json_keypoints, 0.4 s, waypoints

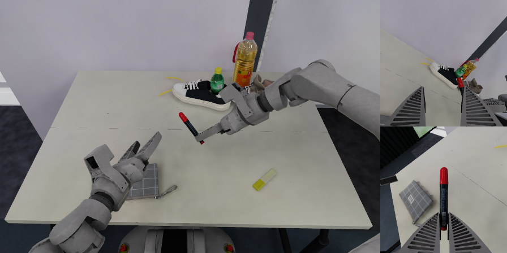R 557 -86 154, 11 68 -73, 77 -52 -37, 15. L 492 79 208, 92 -29 -24, -9 -80 60, 77. Camera -10 -32 815, 68 -2 -73, -1 -100 2
{"right": {"points": [543.1, -167.5, 240.9, 543.2, -77.0, 160.2, 570.4, -95.5, 147.1]}, "left": {"points": [381.6, 114.1, 237.7, 487.9, 40.2, 237.3, 497.0, 117.6, 179.3]}}

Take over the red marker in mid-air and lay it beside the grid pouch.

{"right": {"points": [539.8, -122.9, 249.1, 561.6, -26.0, 181.1, 573.5, -38.1, 170.5]}, "left": {"points": [434.2, 79.6, 235.1, 535.7, 3.1, 245.2, 550.8, 63.6, 186.2]}}
